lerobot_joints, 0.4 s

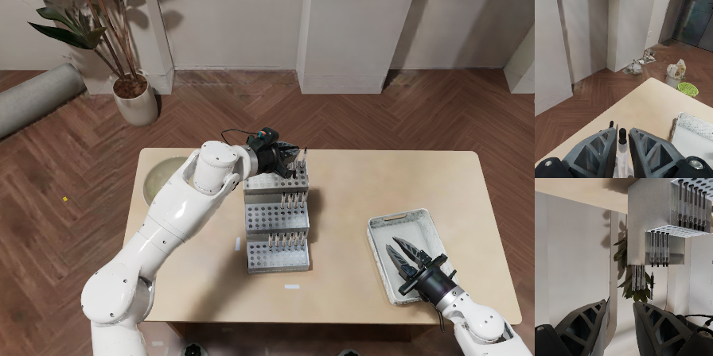R joints 1 2 -28 -101 -100 18 -28, 488 -289 269, 77 62 -15, -63 78 1, 21. L joints 0 -66 -13 -59 -83 40 -15, 670 -27 391, 55 -68 -49, -73 -67 12, 9. Camera 68 8 1300, 50 2 -87, 6 -100 0
{"right_j1.pos": 1.3, "right_j2.pos": 2.0, "right_j3.pos": -27.7, "right_j4.pos": -100.9, "right_j5.pos": -99.6, "right_j6.pos": 18.4, "right_j7.pos": -27.6, "right_grip.pos": 25, "left_j1.pos": -0.5, "left_j2.pos": -66.3, "left_j3.pos": -13.0, "left_j4.pos": -58.7, "left_j5.pos": -82.5, "left_j6.pos": 40.3, "left_j7.pos": -15.5, "left_grip.pos": 11}

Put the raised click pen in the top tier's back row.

{"right_j1.pos": 1.6, "right_j2.pos": 3.3, "right_j3.pos": -27.5, "right_j4.pos": -99.9, "right_j5.pos": -99.6, "right_j6.pos": 18.3, "right_j7.pos": -29.6, "right_grip.pos": 25, "left_j1.pos": -1.8, "left_j2.pos": -66.9, "left_j3.pos": -11.4, "left_j4.pos": -55.2, "left_j5.pos": -79.6, "left_j6.pos": 39.0, "left_j7.pos": -17.5, "left_grip.pos": 0}
